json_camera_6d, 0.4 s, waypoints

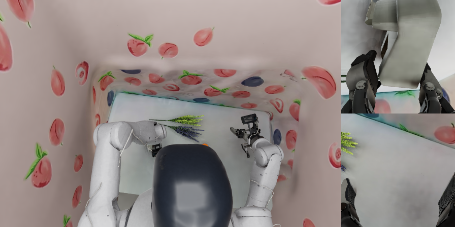R 378 62 1133, -21 -49 85, 97 -22 11, 121. L -130 143 1283, -21 19 96, -94 21 -25, 56. Camera 1273, 1 -39 -92
{"right": {"position": [0.378, 0.062, 1.133], "rotation": [-0.137, -0.843, -0.520, 0.969, -0.224, 0.109], "gripper": 0.121}, "left": {"position": [-0.130, 0.143, 1.283], "rotation": [0.253, 0.958, -0.132, -0.944, 0.215, -0.251], "gripper": 0.056}}

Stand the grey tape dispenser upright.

{"right": {"position": [0.378, 0.062, 1.133], "rotation": [-0.137, -0.843, -0.520, 0.969, -0.224, 0.109], "gripper": 0.121}, "left": {"position": [-0.131, 0.143, 1.276], "rotation": [0.251, 0.959, -0.135, -0.944, 0.211, -0.253], "gripper": 0.025}}
